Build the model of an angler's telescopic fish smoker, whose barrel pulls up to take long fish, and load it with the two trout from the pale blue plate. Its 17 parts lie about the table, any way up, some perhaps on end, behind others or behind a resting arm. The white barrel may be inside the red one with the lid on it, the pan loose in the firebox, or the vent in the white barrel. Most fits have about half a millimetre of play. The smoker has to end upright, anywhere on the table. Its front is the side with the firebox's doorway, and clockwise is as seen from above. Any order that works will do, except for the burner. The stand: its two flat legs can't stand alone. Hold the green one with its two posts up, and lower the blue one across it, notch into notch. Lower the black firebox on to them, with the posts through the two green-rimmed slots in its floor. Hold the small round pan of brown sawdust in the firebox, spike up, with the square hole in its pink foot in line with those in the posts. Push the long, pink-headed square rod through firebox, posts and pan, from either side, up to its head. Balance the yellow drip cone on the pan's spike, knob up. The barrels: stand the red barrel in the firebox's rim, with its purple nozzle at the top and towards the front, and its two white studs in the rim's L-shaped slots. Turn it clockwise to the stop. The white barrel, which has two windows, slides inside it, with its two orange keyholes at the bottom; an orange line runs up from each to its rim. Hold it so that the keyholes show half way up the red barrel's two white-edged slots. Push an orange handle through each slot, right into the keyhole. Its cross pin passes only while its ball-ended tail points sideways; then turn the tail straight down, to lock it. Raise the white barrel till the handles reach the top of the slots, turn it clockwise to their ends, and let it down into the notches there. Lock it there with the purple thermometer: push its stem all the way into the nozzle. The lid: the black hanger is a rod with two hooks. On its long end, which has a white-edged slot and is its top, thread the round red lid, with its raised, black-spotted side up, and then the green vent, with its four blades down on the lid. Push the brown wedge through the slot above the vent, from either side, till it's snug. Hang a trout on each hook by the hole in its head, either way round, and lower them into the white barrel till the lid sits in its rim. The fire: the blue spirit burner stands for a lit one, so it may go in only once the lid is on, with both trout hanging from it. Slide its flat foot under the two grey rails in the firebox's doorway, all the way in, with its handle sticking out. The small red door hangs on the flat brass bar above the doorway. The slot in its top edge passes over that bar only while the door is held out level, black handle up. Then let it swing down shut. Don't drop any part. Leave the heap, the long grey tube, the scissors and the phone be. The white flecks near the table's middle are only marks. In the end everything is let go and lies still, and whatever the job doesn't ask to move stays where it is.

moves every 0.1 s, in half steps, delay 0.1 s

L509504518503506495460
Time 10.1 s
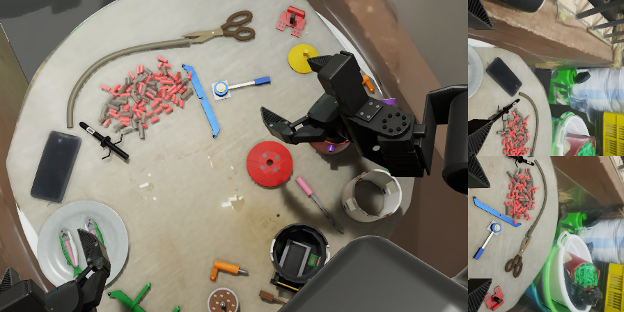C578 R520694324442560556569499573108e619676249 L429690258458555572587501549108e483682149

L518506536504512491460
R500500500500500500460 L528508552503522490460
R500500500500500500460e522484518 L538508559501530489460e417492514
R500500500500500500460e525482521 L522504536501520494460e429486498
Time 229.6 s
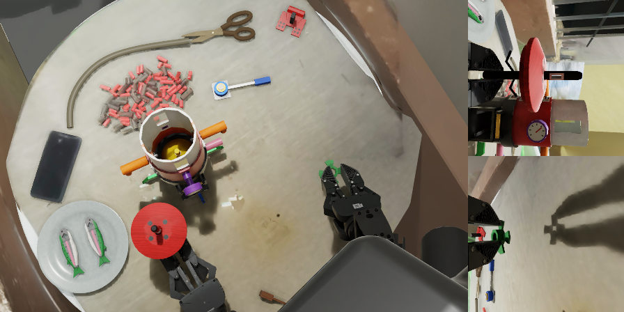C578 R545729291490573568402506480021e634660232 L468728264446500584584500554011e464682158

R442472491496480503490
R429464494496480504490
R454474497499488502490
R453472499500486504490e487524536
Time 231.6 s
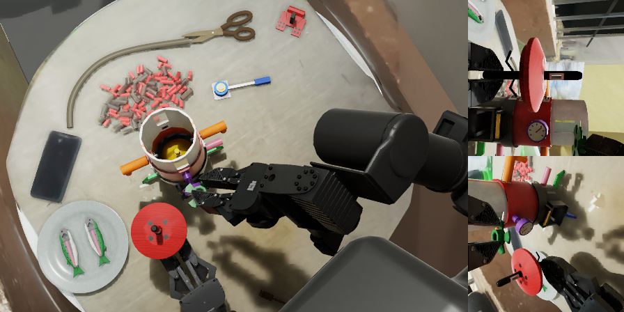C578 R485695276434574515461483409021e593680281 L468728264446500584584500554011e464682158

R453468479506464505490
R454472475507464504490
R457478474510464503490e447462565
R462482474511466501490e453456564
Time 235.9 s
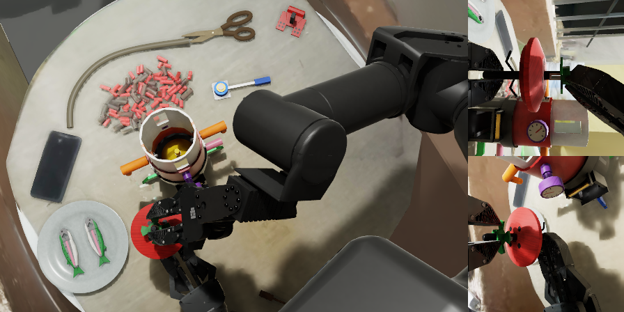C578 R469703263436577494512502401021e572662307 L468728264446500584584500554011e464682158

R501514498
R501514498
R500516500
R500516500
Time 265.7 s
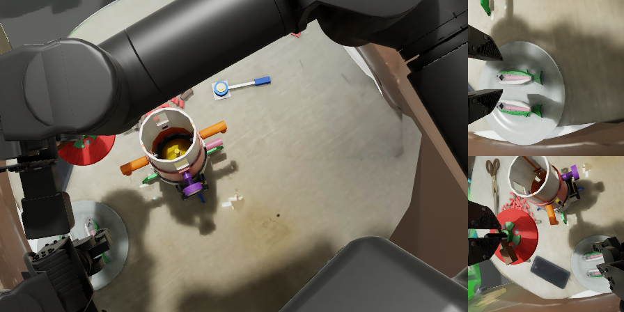C578 R444671297496597524401500484012e530600307 L434737259488595528408500461040e419642172

R498500499503504499490 L498514495492500498500
R499500497503504499490 L496512496495500497500
L498508495
Re497488496 L501504498
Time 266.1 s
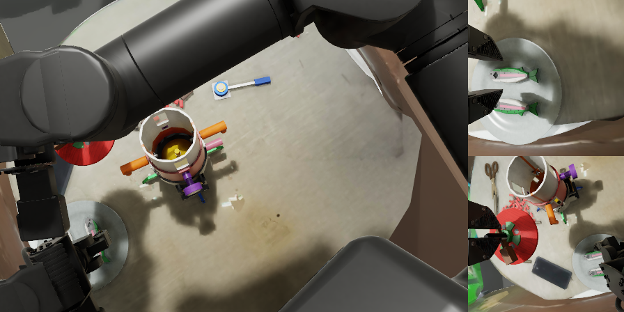C578 R444672297497597525401500488012e530600306 L433739259489597524408500460040e419643174

Re499488497 L503502499
R497498501 L502502496
L502502496
L502502496
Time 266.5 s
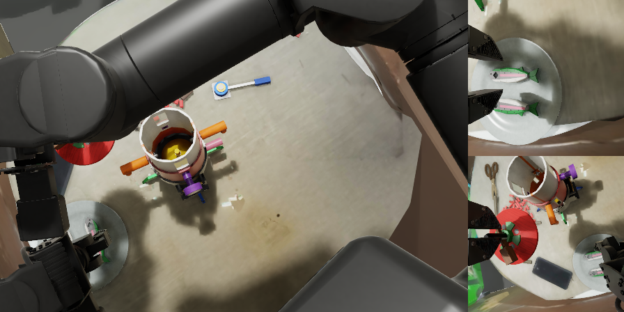C578 R444672297497597526401500488012e529599306 L433739259490597524408500460040e419643174

L502502496
L502502496
hold
hold
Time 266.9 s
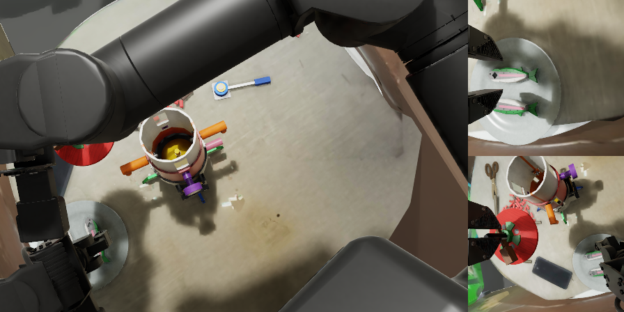C578 R444672297497597526401500488012e529599306 L433739258490597524408500460040e419643174

hold
L498518504
L496532507
L498530504
L501524503
L500522504
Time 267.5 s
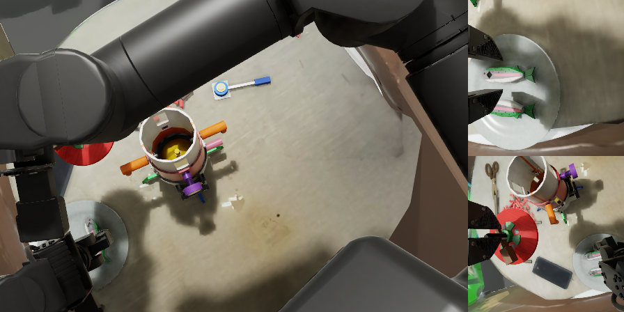C578 R444672297497597526401500488012e529599306 L433744260490597524408500461040e420645176

L500522504
L498520504
L498516504
L499512502
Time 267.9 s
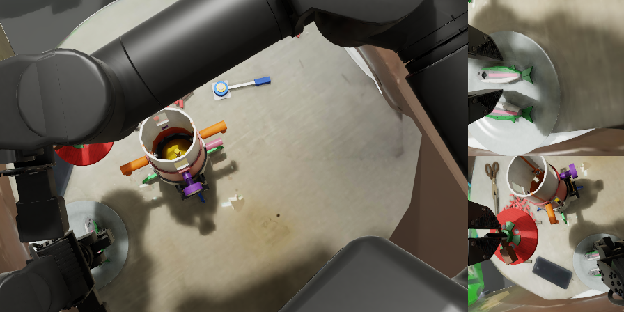C578 R444672297497597526401500488012e529599306 L432747260490597524408500461040e420646177

L501512503
L500514504
L501514503
L499508502500498500460
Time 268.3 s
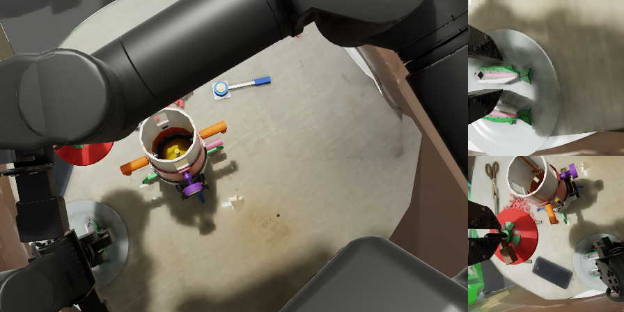C578 R444672297497597526401500488012e529599306 L432749261490597524408500461035e421647178

L500504500500498500460
L500502500500500500469
L500502500500500500475
L500502500500500500475
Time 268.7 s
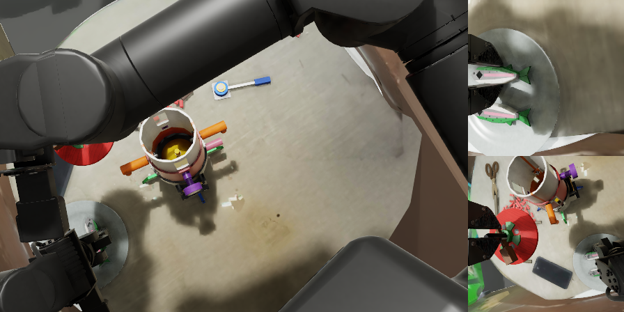C578 R444672297497597526401500488012e529599306 L432750261490597524408500460025e421647178

L500502500500500500475
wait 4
L500488500
L500474500
L503452508507498504490
L505440516514496507490
L518440522523494512490
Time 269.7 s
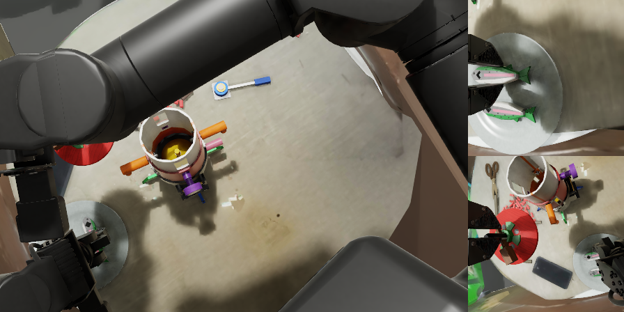C578 R444672297497597526401500488012e529599306 L433742262487595527409499459025e420645174

L523446525530494515490
L532448525532494516490
L530448526531494518490
L533448528531494518490
